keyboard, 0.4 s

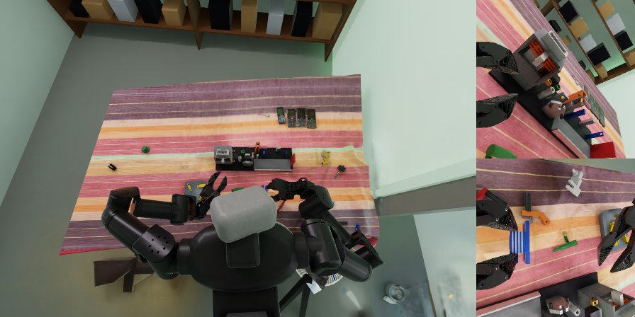R 132 1181 182, -55 84 6, 11 0 99, 37. L -103 1194 276, 40 43 81, 70 43 -57, 32. Camera 1286, -1 96 30, 100 2 0

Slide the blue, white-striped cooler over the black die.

R> a7 r18 w12 x37
